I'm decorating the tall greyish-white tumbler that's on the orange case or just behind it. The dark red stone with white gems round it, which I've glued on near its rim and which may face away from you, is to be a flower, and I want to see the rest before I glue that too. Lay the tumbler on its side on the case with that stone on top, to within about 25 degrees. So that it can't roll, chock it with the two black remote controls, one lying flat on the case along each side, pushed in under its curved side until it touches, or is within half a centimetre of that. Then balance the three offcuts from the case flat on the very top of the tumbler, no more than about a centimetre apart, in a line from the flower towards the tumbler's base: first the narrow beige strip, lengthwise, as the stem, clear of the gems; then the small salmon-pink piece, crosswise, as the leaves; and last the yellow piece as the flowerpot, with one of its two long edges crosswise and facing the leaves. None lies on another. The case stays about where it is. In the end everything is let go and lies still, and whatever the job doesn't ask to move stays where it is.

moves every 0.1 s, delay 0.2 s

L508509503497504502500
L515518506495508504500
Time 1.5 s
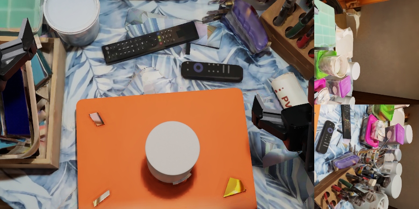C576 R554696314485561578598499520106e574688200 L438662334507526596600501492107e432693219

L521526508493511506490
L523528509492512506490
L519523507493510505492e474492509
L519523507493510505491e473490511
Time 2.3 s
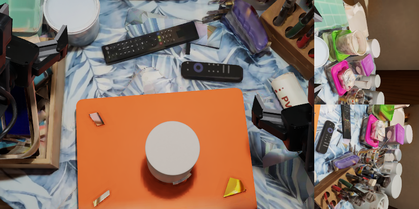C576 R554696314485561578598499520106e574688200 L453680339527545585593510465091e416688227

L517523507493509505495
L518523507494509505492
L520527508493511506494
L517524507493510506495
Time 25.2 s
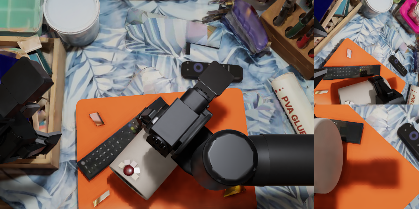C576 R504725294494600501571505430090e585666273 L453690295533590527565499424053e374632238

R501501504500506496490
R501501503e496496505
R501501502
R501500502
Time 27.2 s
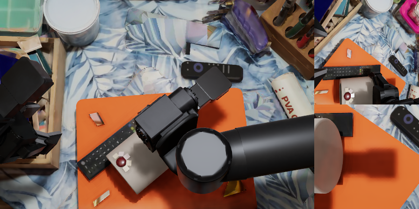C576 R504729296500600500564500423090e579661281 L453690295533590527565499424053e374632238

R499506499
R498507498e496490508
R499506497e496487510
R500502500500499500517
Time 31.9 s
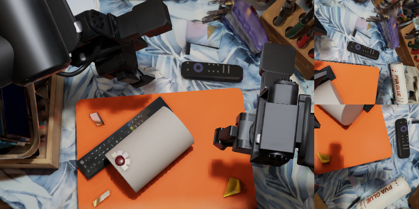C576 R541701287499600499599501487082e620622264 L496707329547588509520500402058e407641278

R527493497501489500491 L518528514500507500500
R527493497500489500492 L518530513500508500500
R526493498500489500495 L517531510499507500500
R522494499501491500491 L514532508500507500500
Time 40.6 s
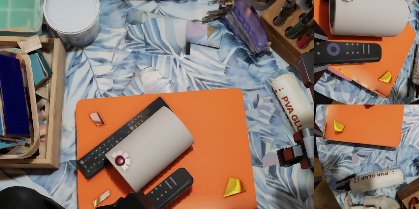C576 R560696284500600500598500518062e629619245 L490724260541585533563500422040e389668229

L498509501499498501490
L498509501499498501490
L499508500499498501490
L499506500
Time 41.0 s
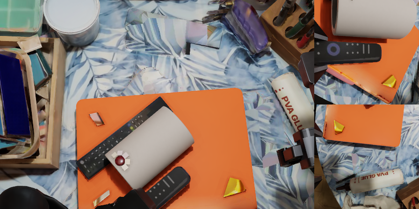C576 R560696284500600500598500518062e629619245 L490727260539586533564500424040e390669229

L500503500
hold
hold
hold
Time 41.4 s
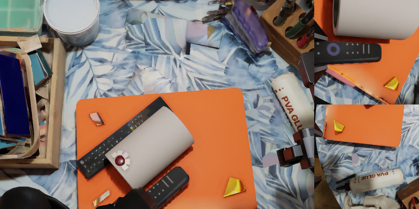C576 R560696284500600500598500518062e629619245 L490729260539586533565500424040e390670228

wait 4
L498505503
L497509506
L495509506
L495506505
L495505505
L495504506
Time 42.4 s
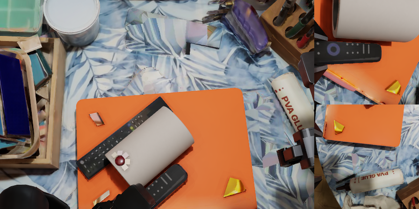C576 R560696284500600500598500518062e629619245 L489732262539586533565499424040e390669228

L494503507
L494501507
L495500506
L497500505500500501514
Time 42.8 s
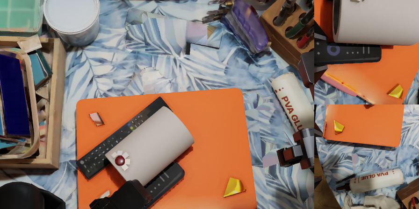C576 R560696284500600500598500518062e629619245 L487733263539586532565499424040e389668229

L498500503500500501511
L499499503501500500508
hold
hold
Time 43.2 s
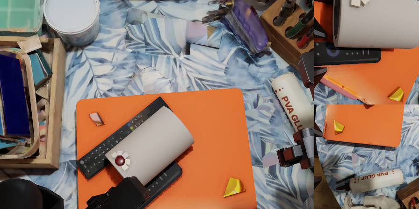C576 R560696284500600500598500518062e629619245 L487733265538586533565500424049e389668229

hold
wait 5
L498492499
L497484497
L494482499498501504496
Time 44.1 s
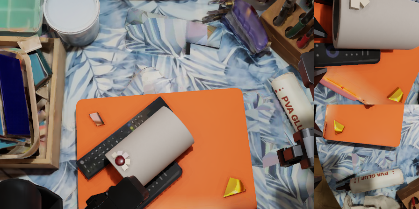C576 R560696284500600500598500518062e629619245 L486732264538586532565499424049e389667230

L492484501495501507500
L491487508493501509487
L486491511492501512489
L484494514491501513484
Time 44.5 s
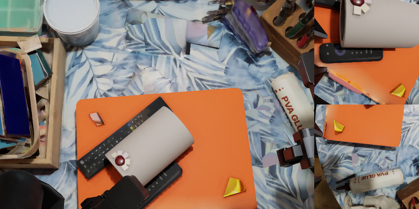C576 R560696284500600500598500518062e629619245 L483726262531592524564499423043e390667235

L485496512492501512489
L490499509495501508493
L492500506495501506495e501486525
L491501505495501507500e500482526
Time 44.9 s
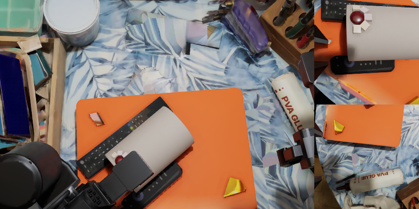C576 R560696284500600500598500518062e629619245 L477724265516598513563500422028e395667246

L490501507496501507500
L492501505496501506500
L495500504498500504500
L496503503497500504500e501485518
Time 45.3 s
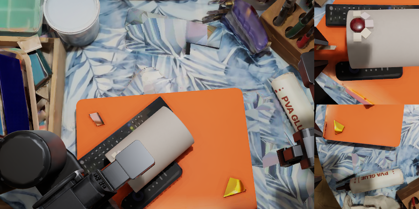C576 R560696284500600500598500518062e629619245 L474724266508600505562499422025e396662254

L496505502496500505500e503482523
L493504505497501506500
L496502503498501504500
L499501502
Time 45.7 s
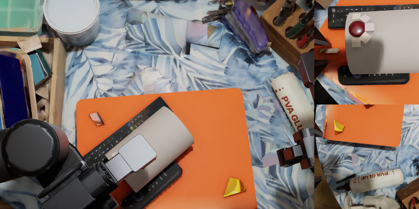C576 R560696284500600500598500518062e629619245 L472726267502600500562499422025e397659259

hold
hold
hold
hold
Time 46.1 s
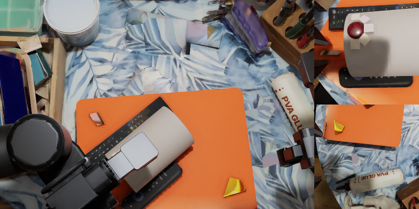C576 R560696284500600500598500518062e629619245 L472726267500600500562500421025e398658261

L500507500
L499512500
L499513498
L500511499e500494504
L501507500e499491507
L499505502
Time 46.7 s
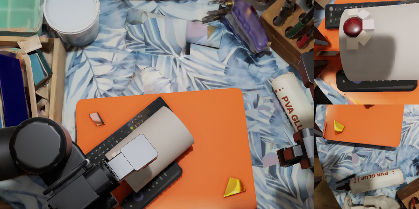C576 R560696284500600500598500518062e629619245 L472731267500600499562499422025e398659261

L500506500
L500507499
L500508498
L500506499e500496503
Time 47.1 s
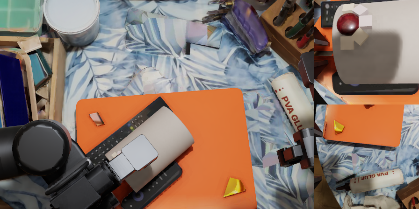C576 R560696284500600500598500518062e629619245 L472733267500600500562500422025e399657262

L499503499500500500481e499495504
L499500501501500500481
L500500500500500500488
hold
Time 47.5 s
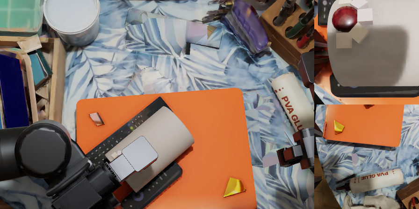C576 R560696284500600500598500518062e629619245 L472735267500600500562500422009e399657263

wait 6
L500489500
L500479500
L501464502
L502454504
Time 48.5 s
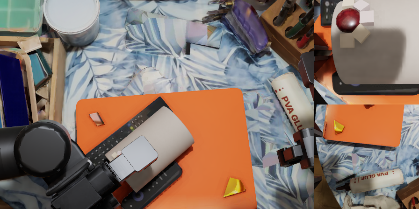C576 R560696284500600500598500518062e629619245 L472731267500600499562500422009e398654264

L505449508501499499500e496464518
L507448510e499458521
L510450516
L515453519502499500500
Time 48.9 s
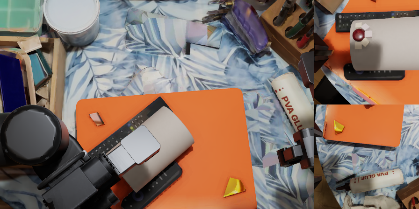C576 R560696284500600500598500518062e629619245 L473712268500600498564498423009e398644270

L521467524
L524480528e523467525
L522488525e523466522
L517499524
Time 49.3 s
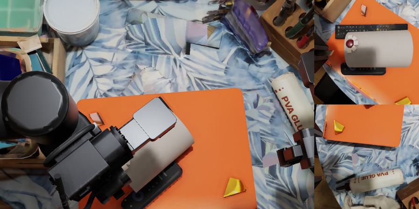C576 R560696284500600500598500518062e629619245 L482698275501600498564498423009e404633278

L516510520
L515513515500499500500e519494511
L512510512e516490509
L506505510
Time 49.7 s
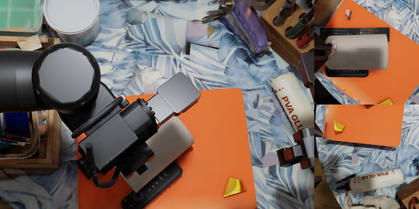C576 R560696284500600500598500518062e629619245 L489700283501600499565498424009e412627284

L504507506
L503509503
L502509502
L502508501e505498502
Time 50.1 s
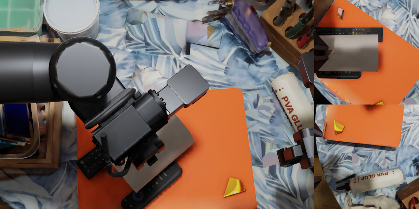C576 R560696284500600500598500518062e629619245 L491703287501600500565500424009e416626286

L503507501e505497502
L502506503
L502507503
L501506501
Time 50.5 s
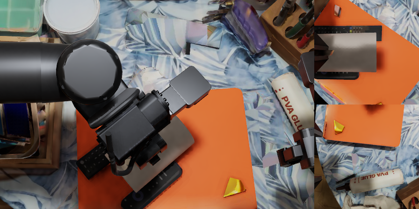C576 R560696284500600500598500518062e629619245 L492706287501600500565500424009e417626286

L501503499
hold
hold
hold
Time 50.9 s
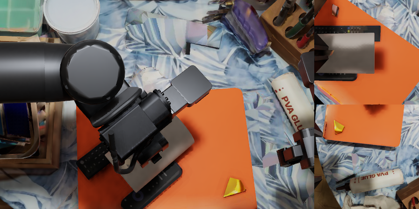C576 R560696284500600500598500518062e629619245 L492707287501600500565499424009e418627287

hold
L500504500500499500500
L499507500
L499508500
L499507500
L499507500
L500508500
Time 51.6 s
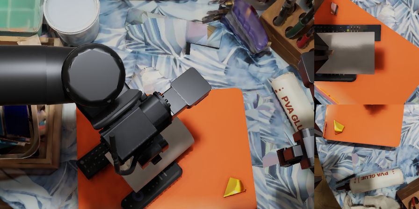C576 R560696284500600500598500518062e629619245 L492710288500600500565500424009e418629286

L500506500
L500503499500499500512
L500501500500500500512
L500500499500500500509
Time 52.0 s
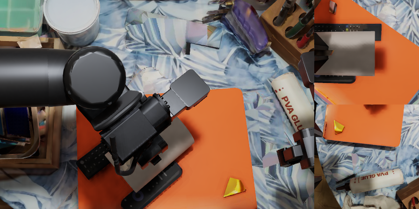C576 R560696284500600500598500518062e629619245 L492712288500600500566500425011e418630286

hold
hold
hold
hold
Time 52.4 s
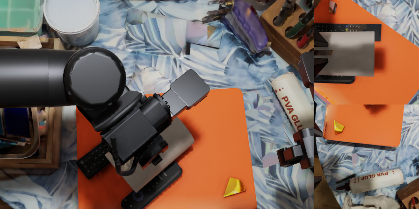C576 R560696284500600500598500518062e629619245 L492712288500600500566500425019e418630286

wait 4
L499491500
L499482500
L495478508504505496505
L490478514508509492505
L482490520506511493512
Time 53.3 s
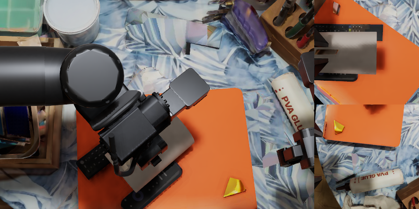C576 R560696284500600500598500518062e629619245 L491707288502600501564499423021e415628285

L477502523503512495509
L477507523502510496506
L479511521501510498510
L479516520501512499509
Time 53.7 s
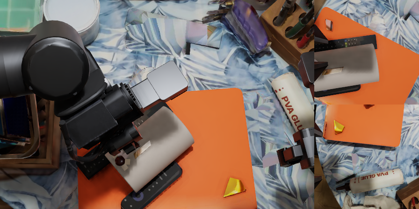C576 R560696284500600500598500518062e629619245 L483706296511599506550500413031e408629281

L481517518500511500506
L484519514499510501500e497500498
L488520511499510502500e501490502
L486519509500509504500
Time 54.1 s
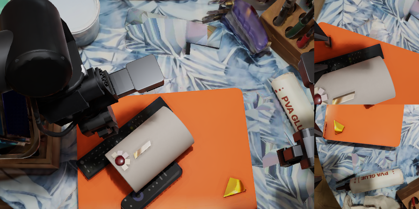C576 R560696284500600500598500518062e629619245 L475714303513599504535499406039e404633279

L489515507500508504500
L495509504499505502500
L497508503499504503500
L498509503500503504500e510491508
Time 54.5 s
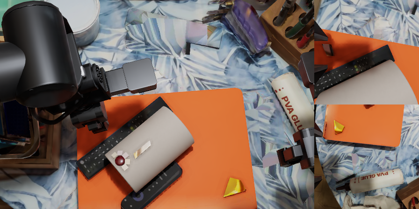C576 R560696284500600500598500518062e629619245 L471720306509600502524499403039e405630280

L498509502500503504500e511490508
L496507504500503504500
L497507504500503503500
L499507503500503503500
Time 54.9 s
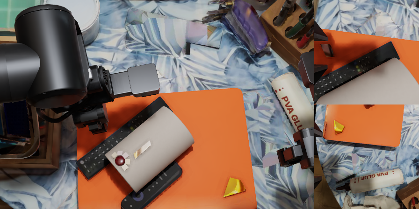C576 R560696284500600500598500518062e629619245 L470724307504600501520500402039e409628282

L499507502499503503500
L499505502
L499502503e505493503
L499500502e503493502
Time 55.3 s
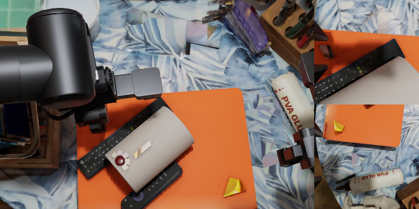C576 R560696284500600500598500518062e629619245 L470726307501600499516499401039e411628284

L499498503
L500499502
hold
L500499502
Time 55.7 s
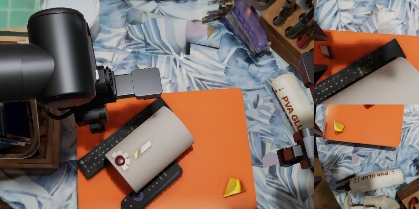C576 R560696284500600500598500518062e629619245 L470726307501600499516499401039e412627284

L500499502
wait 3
L500507500500499501500
L500513500500498500500
L500514497500498500500
L500512498500498500500
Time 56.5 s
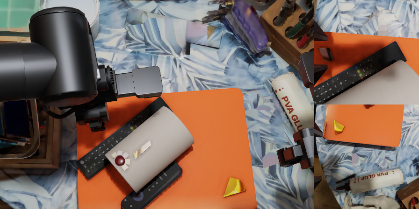C576 R560696284500600500598500518062e629619245 L470728308500600500518500402039e413628284

L500507497
L501506499
L501507499
L500509499
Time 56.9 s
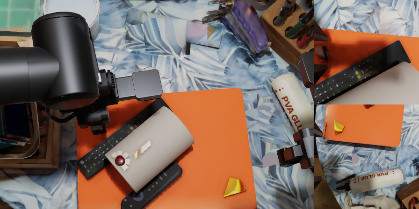C576 R560696284500600500598500518062e629619245 L470732308500600500519500402039e413630284

L500509498
L500507498
L500504499500499500480
L500502499500499500480
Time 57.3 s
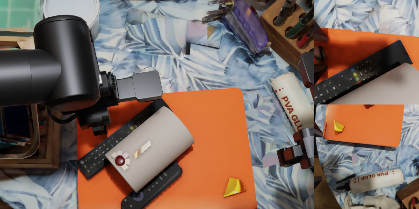C576 R560696284500600500598500518062e629619245 L470734307500600500519500402039e414632284

L501501499499500500485
L501501499500500500493
L501501499500500500493
L500501499500500500493
